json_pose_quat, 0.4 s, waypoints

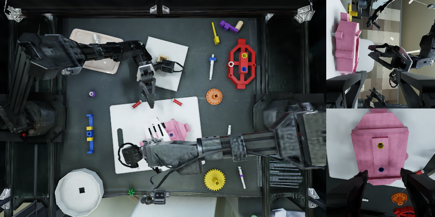R -70 -19 107, 1 -10 -100, 93 36 -2, 52. L 52 26 112, -94 -29 20, 22 -3 98, 52. Camera 15 -8 701, 3 -1 -100, 0 -100 1
{"right": {"position": [-0.070, -0.019, 0.107], "rotation": [0.032, 0.565, 0.824, -0.036], "gripper": 0.052}, "left": {"position": [0.052, 0.026, 0.112], "rotation": [0.600, 0.527, -0.352, -0.488], "gripper": 0.052}}

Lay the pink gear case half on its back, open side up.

{"right": {"position": [-0.072, -0.019, 0.115], "rotation": [0.025, 0.561, 0.827, -0.032], "gripper": 0.051}, "left": {"position": [0.049, 0.021, 0.127], "rotation": [0.608, 0.510, -0.366, -0.486], "gripper": 0.051}}
